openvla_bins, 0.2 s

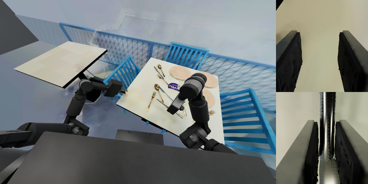R 243 122 566, -1 57 82, -66 61 -43, 10. L -115 -6 687, 72 16 67, 61 -60 -51, 24. Base. Head 6 54. Camera 603, 0 -57 -82

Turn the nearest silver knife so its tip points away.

121 120 101 128 144 153 0 128 128 128 128 128 128 73 128 128 128 128 128
